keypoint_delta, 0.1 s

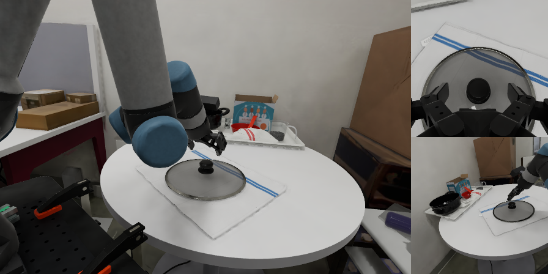R 13 250 610, 26 78 57, 91 0 -42, 85. Camera 358, 2 32 95, 100 -5 0

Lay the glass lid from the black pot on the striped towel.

R490453481495500502503500498
